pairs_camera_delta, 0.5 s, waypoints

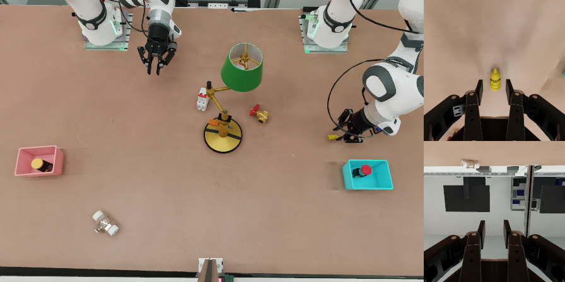R -211 -254 958, -7 97 -23, 100 7 -3, 29. L 505 -28 1060, -26 36 90, 13 93 -33, 40. Camera 1027, 0 -34 -94

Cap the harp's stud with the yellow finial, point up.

R: position x=+0 y=+0 z=+0 grip=+1 | L: position x=-5 y=+7 z=+18 grip=+1
